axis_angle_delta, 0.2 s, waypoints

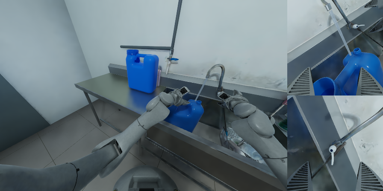R 545 -607 467, 79 -54 -27, -1 -46 89, 119. L 573 -290 458, 66 -68 -34, -74 -48 -47, 119. Base. Camera 46 24 806, 84 -1 -55, 0 -100 1

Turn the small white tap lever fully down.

right position: 0.0 0.0 0.0; gripper: 11.7
left position: 0.0 0.0 0.0; rotation: -0.58 0.49 -0.65 0.1; gripper: 11.8
